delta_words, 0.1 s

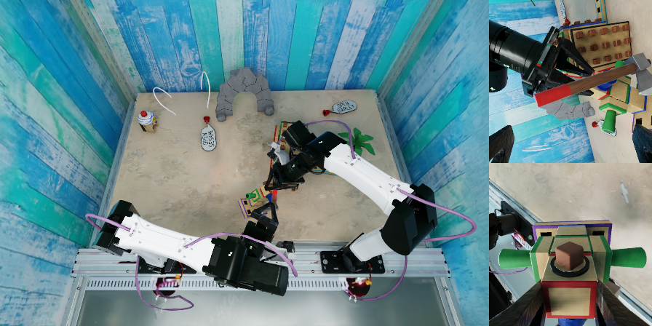R 64 762 344, -61 78 -17, 72 63 29, 31. L 40 686 226, 37 38 85, -23 92 -31, 87. Camera 943, -2 87 49, 100 2 0

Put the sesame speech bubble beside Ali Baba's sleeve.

R right 0 close 31 L left 11 up 11 away 25 tipnear 10 ccw 7 tipright 10 open 1
